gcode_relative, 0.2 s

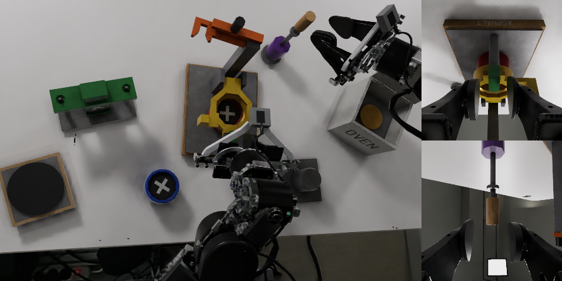R 440 -146 180, 67 59 -44, -66 75 0, 45. L 256 -2 105, 57 -5 -82, 7 100 -1, 33. Camera 145 200 707, 17 -25 -95, -2 -97 25

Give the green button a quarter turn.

T1 G91 G1 X0.0 Y0.0 Z0.0 A0.0 B0.0 C0.0 S45.8
T2 G91 G1 X-0.6 Y0.2 Z-0.8 A0.0 B0.2 C0.1 S25.4
